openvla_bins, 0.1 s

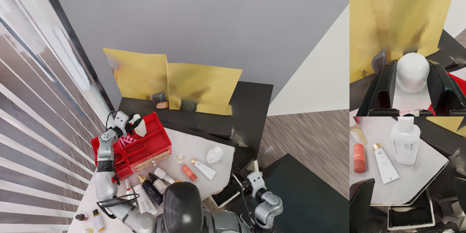R 296 265 898, -39 -34 85, 88 -42 24, 82. L -165 4 915, 63 -53 57, 76 56 -31, 30. Camera 1120, 0 -47 -88

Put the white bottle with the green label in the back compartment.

128 128 128 128 128 128 255 128 128 129 128 128 128 0
